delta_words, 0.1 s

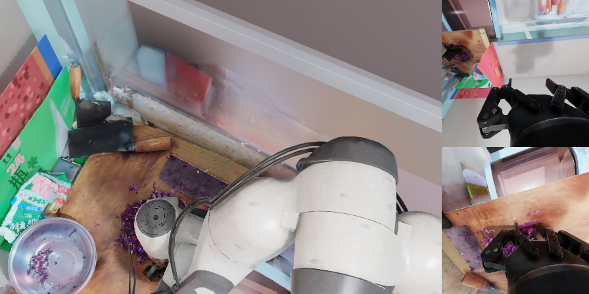R -110 1241 276, 0 100 1, -65 0 -76, 56. L -255 851 -179, -45 87 21, -47 -3 -88, 88. Camera 1250, 0 91 41, 100 0 0

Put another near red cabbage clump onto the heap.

R right 1 up 4 tipaway 0 close 14
